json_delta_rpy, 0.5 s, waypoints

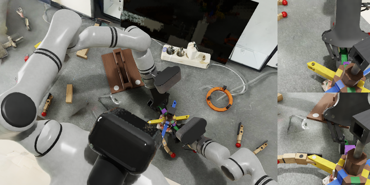R 282 -61 53, 24 58 -77, 93 -37 2, 12. L 313 18 86, -18 -46 -87, -93 37 0, 18. Camera 2 -65 1013, 32 19 -93, 51 -86 0

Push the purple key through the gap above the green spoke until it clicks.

{"right": {"position": {"x": 0.1, "y": 0.0, "z": 0.1}, "rotation": {"roll": 0.0, "pitch": 0.0, "yaw": -0.1}, "grip": 0.35}, "left": {"position": {"x": -0.4, "y": -1.0, "z": 0.4}, "rotation": {"roll": -0.9, "pitch": 0.3, "yaw": -0.2}, "grip": 0.46}}
